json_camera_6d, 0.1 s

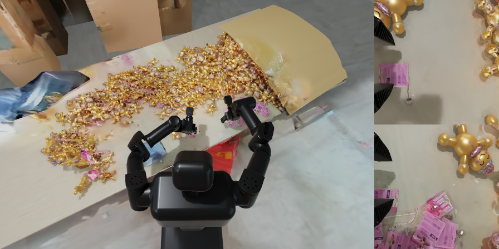R 293 -32 1518, -7 27 96, 95 -27 15, 56. L 17 53 1466, 4 25 97, 100 6 -5, 58. Camera 1346, -1 -50 -87
{"right": {"position": [0.293, -0.032, 1.518], "rotation": [-0.297, -0.926, 0.233, 0.952, -0.268, 0.148], "gripper": 0.056}, "left": {"position": [0.017, 0.053, 1.466], "rotation": [0.074, -0.967, 0.245, 0.997, 0.062, -0.053], "gripper": 0.058}}

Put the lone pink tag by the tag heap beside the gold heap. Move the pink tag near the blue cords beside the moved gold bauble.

{"right": {"position": [0.307, -0.036, 1.519], "rotation": [-0.283, -0.928, 0.241, 0.957, -0.255, 0.141], "gripper": 0.055}, "left": {"position": [0.026, 0.050, 1.471], "rotation": [0.067, -0.964, 0.257, 0.997, 0.056, -0.048], "gripper": 0.057}}
